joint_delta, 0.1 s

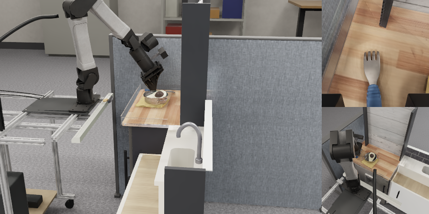R joints 39 83 37 -12 14 21, 245 166 18, 56 13 -82, 24 -97 1, 19. Camera 474 -1363 513, -12 93 -35, 99 13 0

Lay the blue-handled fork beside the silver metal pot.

R500500499502500500481
